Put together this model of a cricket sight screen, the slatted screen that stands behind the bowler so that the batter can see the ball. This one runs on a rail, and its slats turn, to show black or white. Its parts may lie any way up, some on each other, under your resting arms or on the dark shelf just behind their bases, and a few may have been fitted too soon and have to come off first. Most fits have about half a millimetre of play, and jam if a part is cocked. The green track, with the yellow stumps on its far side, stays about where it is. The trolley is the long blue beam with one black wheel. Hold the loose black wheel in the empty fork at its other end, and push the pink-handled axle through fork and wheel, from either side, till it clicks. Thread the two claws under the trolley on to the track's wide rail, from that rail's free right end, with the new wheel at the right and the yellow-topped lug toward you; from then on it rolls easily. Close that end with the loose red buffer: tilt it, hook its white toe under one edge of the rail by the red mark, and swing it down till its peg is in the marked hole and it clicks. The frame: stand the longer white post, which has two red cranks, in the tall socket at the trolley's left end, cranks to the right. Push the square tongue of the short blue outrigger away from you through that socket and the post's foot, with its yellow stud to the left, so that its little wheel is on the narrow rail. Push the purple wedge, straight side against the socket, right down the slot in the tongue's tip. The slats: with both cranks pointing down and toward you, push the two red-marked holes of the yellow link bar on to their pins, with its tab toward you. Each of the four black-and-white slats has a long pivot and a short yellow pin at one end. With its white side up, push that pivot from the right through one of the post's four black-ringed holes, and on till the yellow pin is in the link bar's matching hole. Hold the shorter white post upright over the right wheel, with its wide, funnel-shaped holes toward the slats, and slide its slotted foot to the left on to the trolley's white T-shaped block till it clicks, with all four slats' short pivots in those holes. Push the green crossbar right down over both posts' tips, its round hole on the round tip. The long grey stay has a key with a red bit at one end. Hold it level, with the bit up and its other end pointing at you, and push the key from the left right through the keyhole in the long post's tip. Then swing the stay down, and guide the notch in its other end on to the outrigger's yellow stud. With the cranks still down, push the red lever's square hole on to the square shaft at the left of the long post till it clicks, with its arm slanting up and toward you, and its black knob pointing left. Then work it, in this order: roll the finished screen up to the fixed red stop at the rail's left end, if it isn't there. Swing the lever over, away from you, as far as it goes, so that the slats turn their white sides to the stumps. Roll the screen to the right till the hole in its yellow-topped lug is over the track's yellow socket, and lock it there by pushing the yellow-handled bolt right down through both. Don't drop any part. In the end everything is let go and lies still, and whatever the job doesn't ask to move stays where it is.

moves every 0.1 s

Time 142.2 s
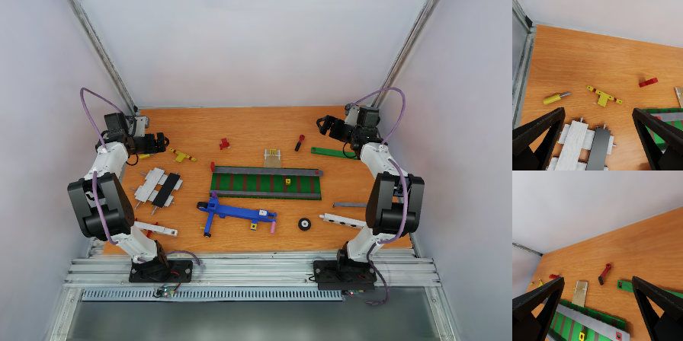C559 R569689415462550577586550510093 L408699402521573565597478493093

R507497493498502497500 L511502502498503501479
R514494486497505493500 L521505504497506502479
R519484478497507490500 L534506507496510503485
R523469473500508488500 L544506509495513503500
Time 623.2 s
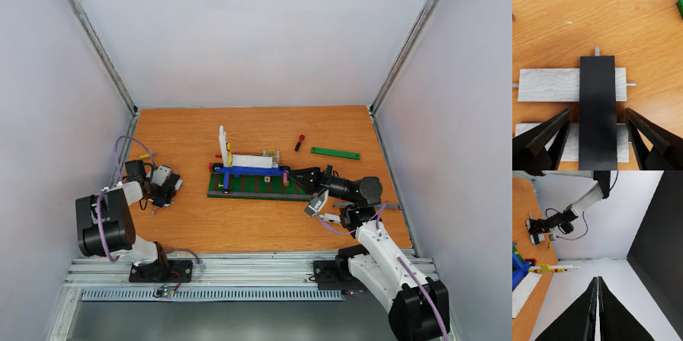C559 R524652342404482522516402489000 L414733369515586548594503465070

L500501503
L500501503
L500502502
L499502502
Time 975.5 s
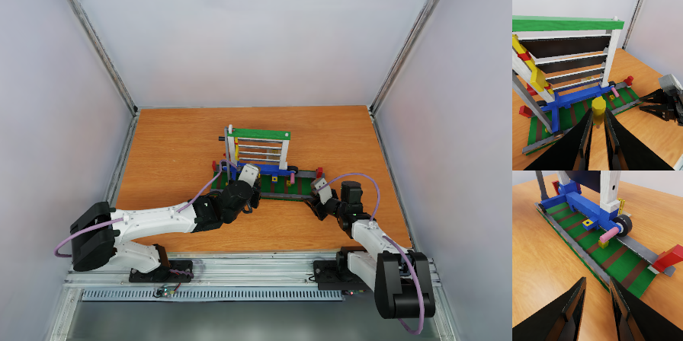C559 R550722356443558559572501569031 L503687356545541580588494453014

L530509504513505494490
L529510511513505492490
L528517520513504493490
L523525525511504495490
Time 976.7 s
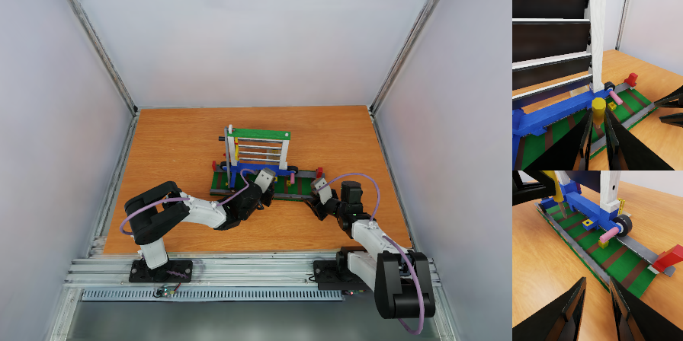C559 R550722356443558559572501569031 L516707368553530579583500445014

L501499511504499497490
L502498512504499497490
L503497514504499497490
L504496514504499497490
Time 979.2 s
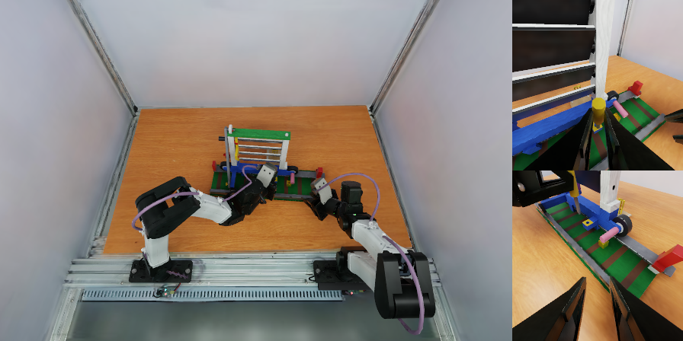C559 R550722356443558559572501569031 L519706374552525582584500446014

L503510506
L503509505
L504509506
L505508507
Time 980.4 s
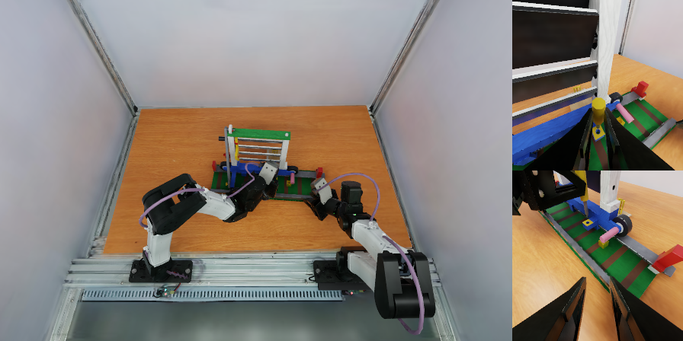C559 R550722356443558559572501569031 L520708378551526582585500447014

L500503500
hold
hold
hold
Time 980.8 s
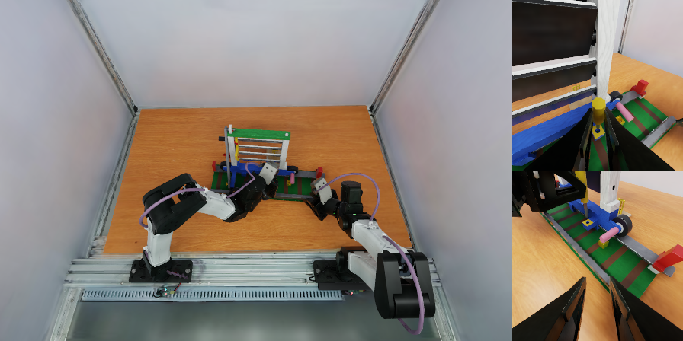C559 R550722356443558559572501569031 L520709378552526581584501446014

hold
L500502500
L500503500501499499490
L500505500
L500506500
L500504500
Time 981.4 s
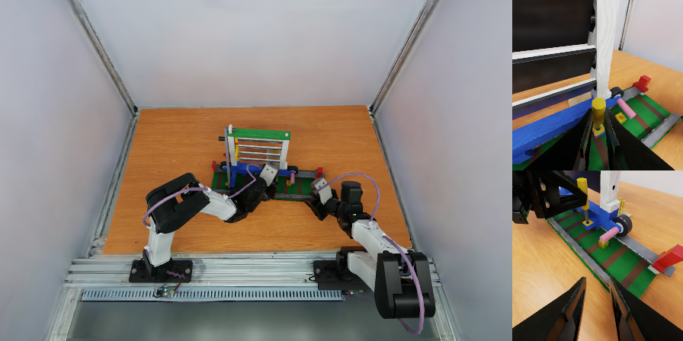C559 R550722356443558559572501569031 L520712378552528581584501446014

L500502500502500497490
L499502500502500497490
L499503499
L498505499
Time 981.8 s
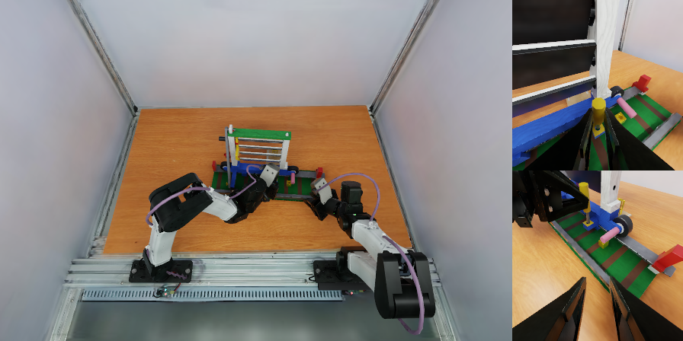C559 R550722356443558559572501569031 L521713378552527581584501445014

L497508499501500499490
L496509499
L496509499
L496509499
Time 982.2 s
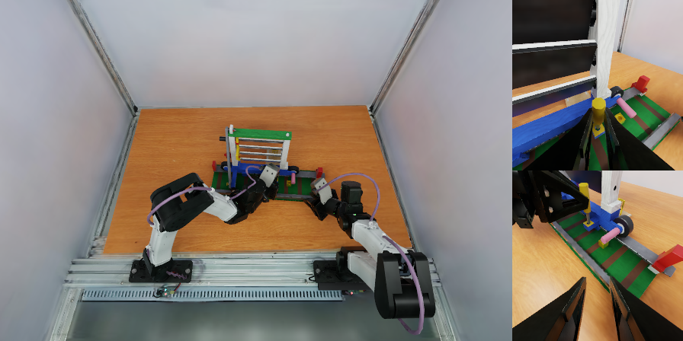C559 R550722356443558559572501569031 L521713378553526581584500445014

L496509499
L496509499
L496509500
L496509500
L495509500
L495509500
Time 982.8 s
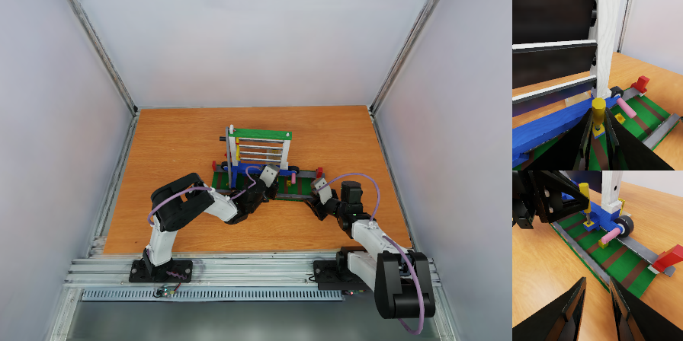C559 R550722356443558559572501569031 L521713378553525581583500445014

L495509500
L495509499
L495509499
L495509500
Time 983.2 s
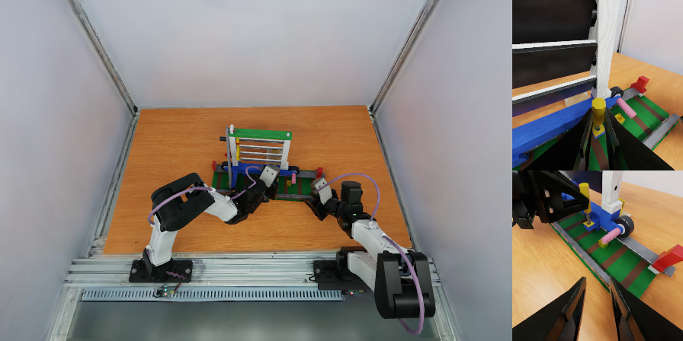C559 R550722356443558559572501569031 L521713378554525581583500445014

L495509500
L495509500
L495509500
L495509500
L496509497
L497509495
L497509495
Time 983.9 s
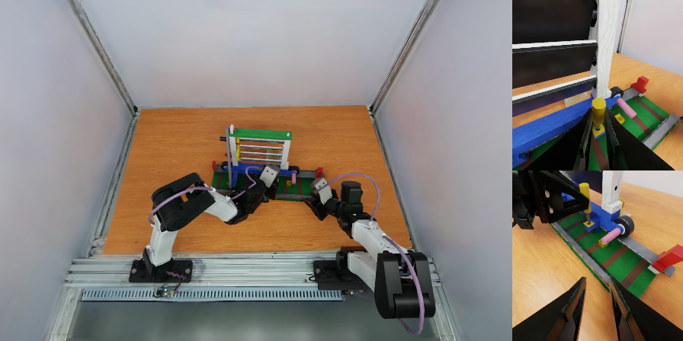C559 R550722356443558559572501569031 L521713378554525581583500445014

L497509495
L497509495
L497509495
L496509496
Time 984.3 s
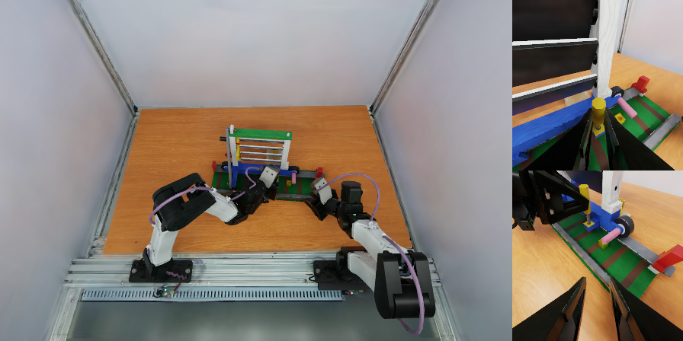C559 R550722356443558559572501569031 L521714377553524581584500445014

L496507498
L496506498
L498502498
hold
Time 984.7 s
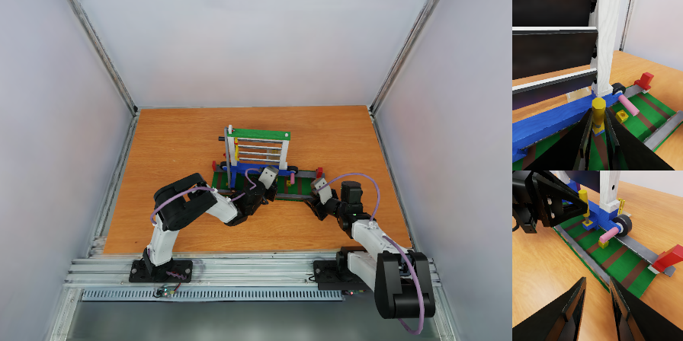C559 R550722356443558559572501569031 L520716377551525582585501447014

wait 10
L505500499
L510501498499500501490
L516501498
L522501498
L526500498
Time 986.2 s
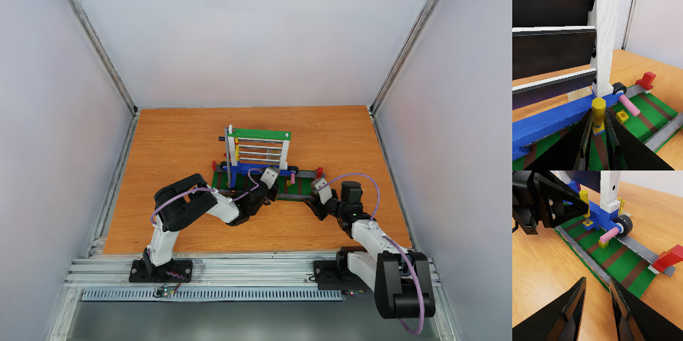C559 R550722356443558559572501569031 L521716377549527583586503449014

L530500497
L531501497500503498490
L530501497500503498490
L527500497500503497490
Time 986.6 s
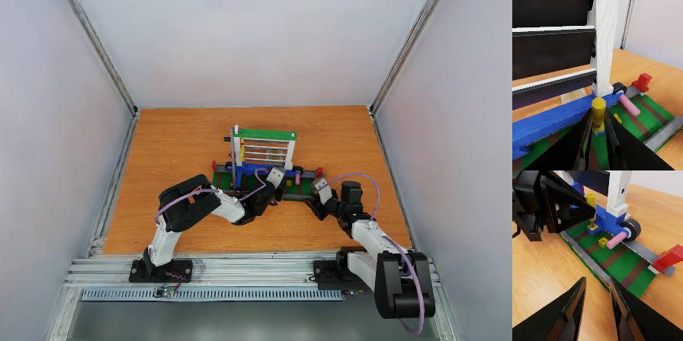C559 R550722356443558559572501569031 L526716377548528583586503449014

L525500498500503497490
L524500498500503497490
L523500498500503497490
L523500498501503497490
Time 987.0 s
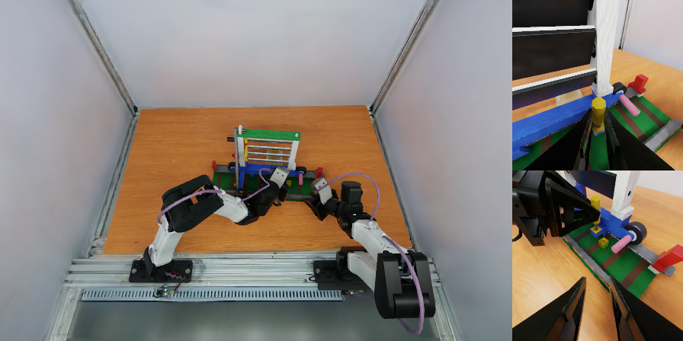C559 R550722356443558559572501569031 L529716377549528583586503449014

L523499498501503497490
L521499498501503497490
L519499498501503497490
L517499498501503497490
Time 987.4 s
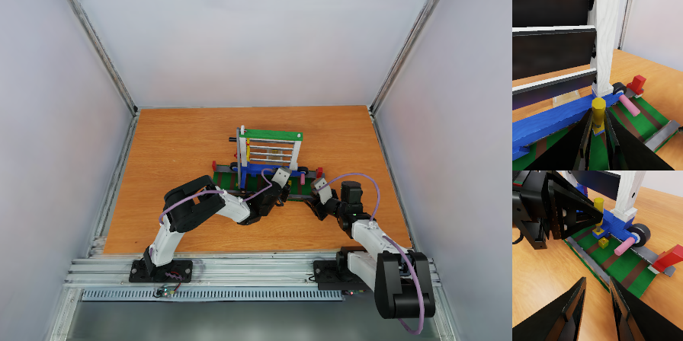C559 R550722356443558559572501569031 L530716377549528583586503449014

L516500499501503497490
L516499498501503497490
L516499498501503497490
L514499499501503497490
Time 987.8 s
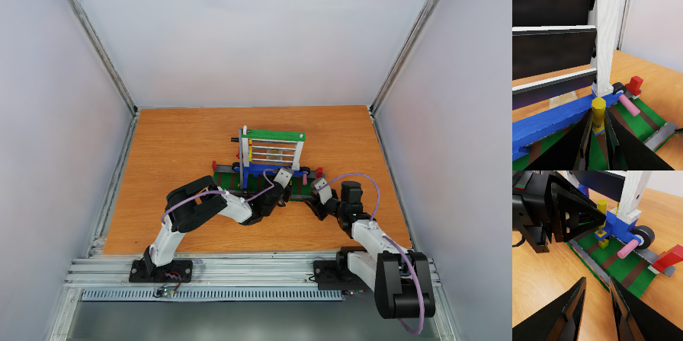C559 R550722356443558559572501569031 L533716376550527583585502448014

L509499499
L504499500
hold
hold
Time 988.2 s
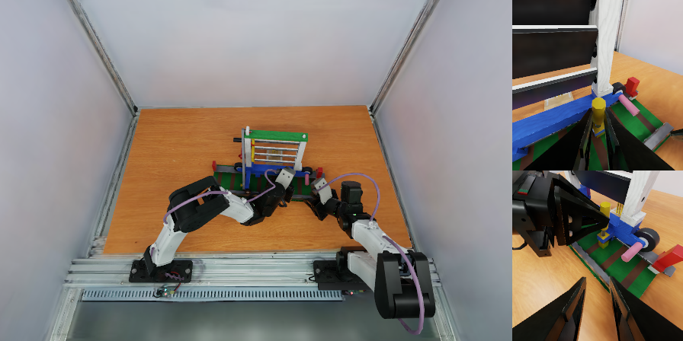C559 R550722356443558559572501569031 L534716376551526582585501447014

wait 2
L501500500
L502501500
L502503500
L501505500
L500507501
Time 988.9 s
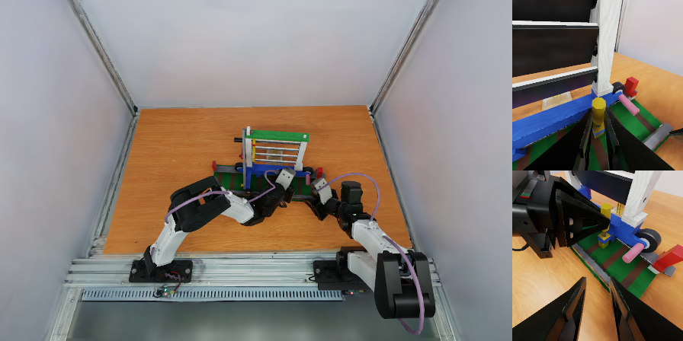C559 R550722356443558559572501569031 L535716376552525582584500446014

L498509502
L497511502
L495513503
L494516503498497502490
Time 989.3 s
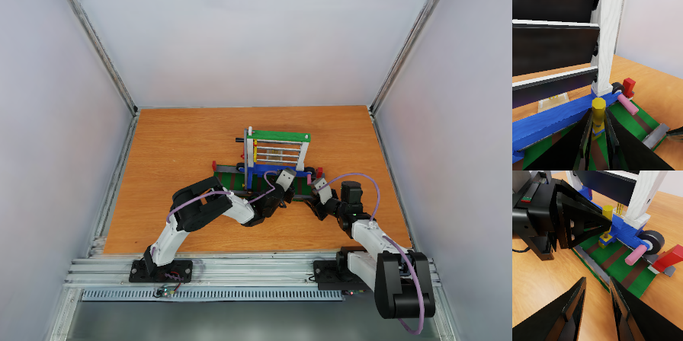C559 R550722356443558559572501569031 L536716376554523581583499444014

L493519503498497503490
L492519503497496504490
L491519503497496504490
L490519504497496504490
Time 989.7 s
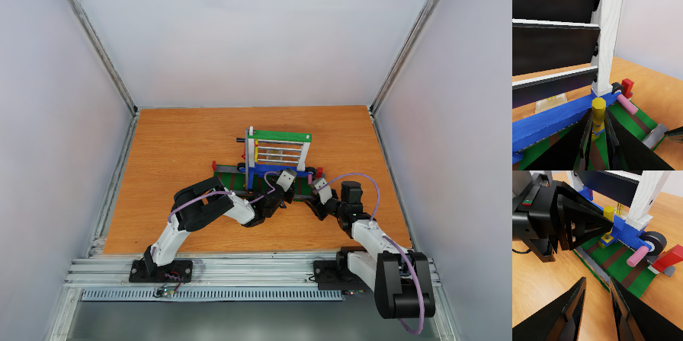C559 R550722356443558559572501569031 L537716376555521581583499444014

L490519504497496504490
L490519504497496505490
L489519504496495505490
L489519504496495505490
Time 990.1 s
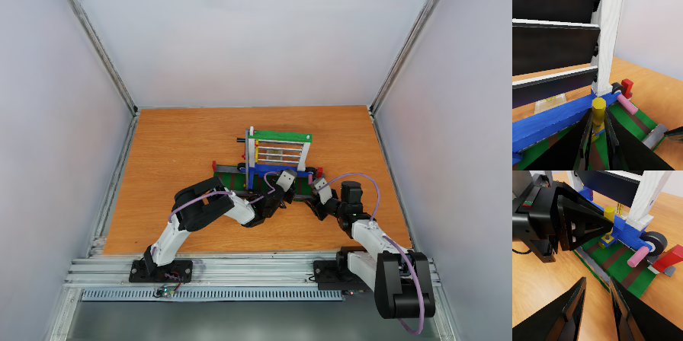C559 R550722356443558559572501569031 L537716376555521581583499444014

L490519503496496505490
L490518503496496505490
L491517502496497504490
L492517501496497504490
L492517501497497504490
L492517500497497504490
L492517500497497505490
L492517501496497505490
L491517501496497505490
L491517501496497505490
L492517500496497505490
L492517500496497505490
L493514499496498505490
L493511497496498506490
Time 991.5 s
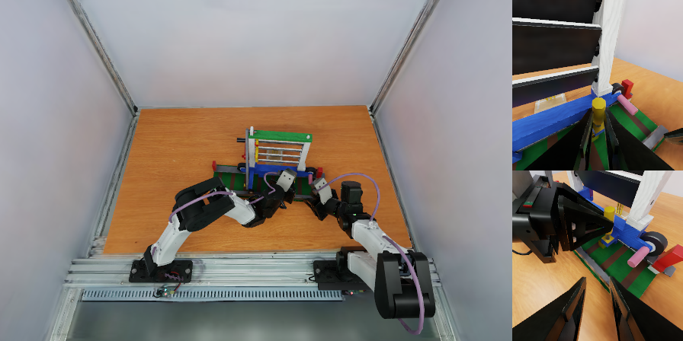C559 R550722356443558559572501569031 L537716376555520581583498444014

L494507497496498506490
L494502498497498505490
L492501499497498505490
L491500498497498505490
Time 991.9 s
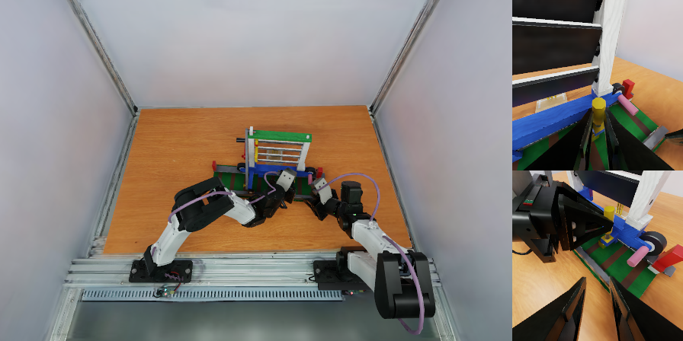C559 R550722356443558559572501569031 L536716376554522581584498445014

L492500498498499505490
L493500498498499504490
L494500498498500504490
L494500497499500504490
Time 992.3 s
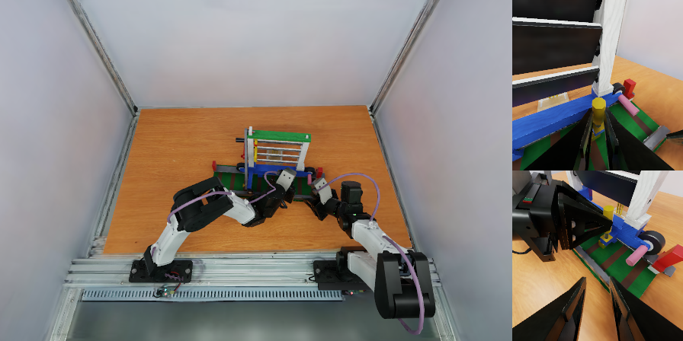C559 R550722356443558559572501569031 L536716376553523582584498446014

L494500497499500504490
L494500497499500504490
L495500497499500503490
L496500497
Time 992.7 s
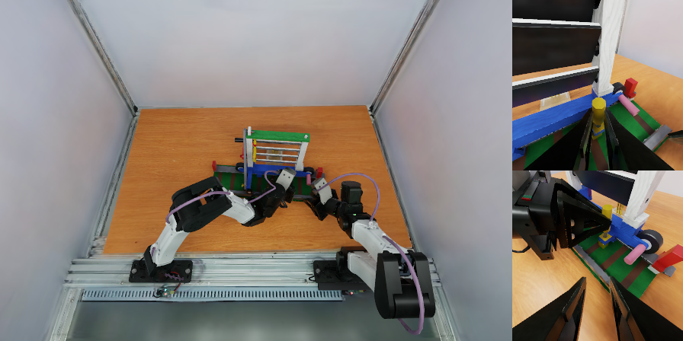C559 R550722356443558559572501569031 L535716376552524582585499447014

L497500497
L499500497
L500500497
L501500497
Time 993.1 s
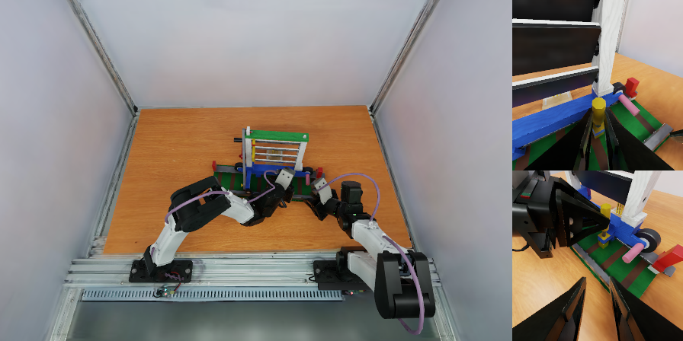C559 R550722356443558559572501569031 L534716376551525582585499447014

L501500497
L501500497
L501500497
L501500497
L501500497
L501500497
L501500497
L500501497
L501502497
L499503498
L498505499
L498506499
L498508499
L499508499
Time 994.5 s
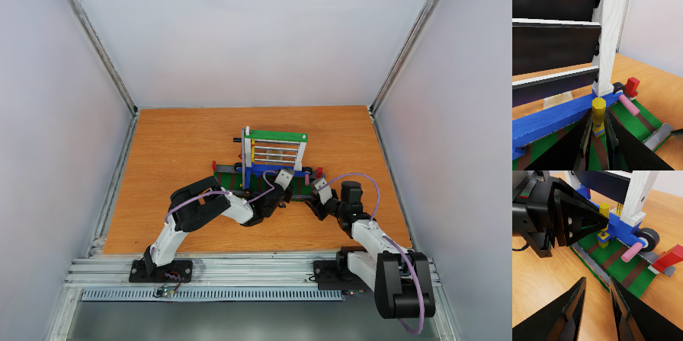C559 R550722356443558559572501569031 L534716376551525582585499447014

L499508500
L499507499
L499507500
L500507499
L500507500
L500507500
L500507500
